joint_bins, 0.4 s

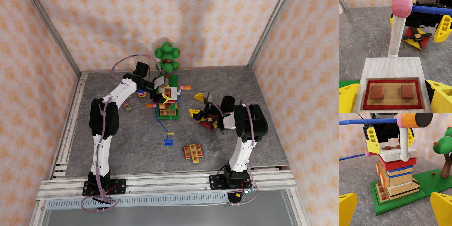R joints -1 110 37 67 -67 -5, 380 -156 125, 40 92 -4, 92 -40 -1, 92. L joints -19 129 111 -40 54 53, 439 -17 155, -1 -87 -50, -100 2 -1, 78. Camera -175 4 956, 52 -3 -85, -5 -100 0

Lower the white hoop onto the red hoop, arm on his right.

128 128 128 128 128 128 253 128 134 129 117 118 130 101
